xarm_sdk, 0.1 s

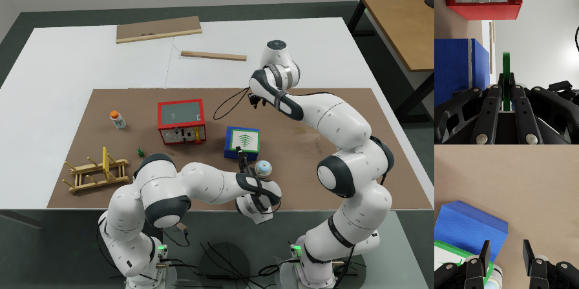R 607 -151 242, 4 2 -100, 33 -95 -1, 43. L 415 -48 145, 96 27 1, 0 -1 100, 10. Camera -143 49 1130, 51 0 -86, 0 -100 -1
right.set_servo_cartesian([607.0, -150.8, 241.9, -179.7, -2.5, 19.0])
right.set_gripper_position(420)
left.set_servo_cartesian([414.9, -47.9, 144.7, 89.7, -0.7, 105.7])
left.set_gripper_position(96)

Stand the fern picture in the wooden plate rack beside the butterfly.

right.set_servo_cartesian([614.1, -155.2, 246.9, -180.0, -1.5, 20.7])
right.set_gripper_position(424)
left.set_servo_cartesian([408.3, -36.1, 220.8, 91.0, -1.1, 105.5])
left.set_gripper_position(5)
